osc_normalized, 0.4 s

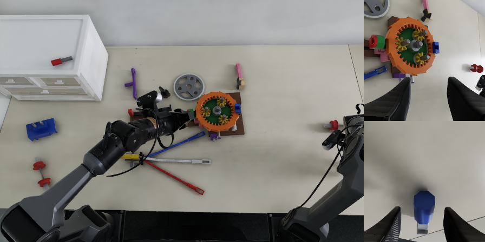R 203 -551 28, -39 -35 -85, 66 -75 1, 41. L 290 35 263, 49 -57 -66, -1 -76 65, 34. Camera -11 4 989, 37 5 -93, 2 -100 -4

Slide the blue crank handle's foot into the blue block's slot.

[-0.016, -0.014, -0.034, 0.000, 0.000, 0.000, 0.15, 0.000, 0.000, 0.000, 0.000, 0.000, 0.000, 0.30]
